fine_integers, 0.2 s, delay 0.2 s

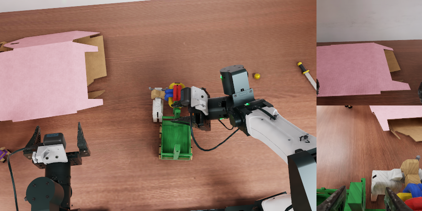R 283 -33 136, 9 90 -42, 99 -10 0, 39. L 243 265 191, 99 6 -11, 5 -100 -7, 96. Camera 38 20 909, 33 -1 -94, -7 -100 -1
28289,-3348,13623,-16126,-14526,-10307,3908,24347,26508,19087,-22782,172,-20357,9596

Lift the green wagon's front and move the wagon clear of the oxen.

27829,-3554,12944,-16270,-14416,-10069,3816,24347,26506,19103,-22777,174,-20363,9596
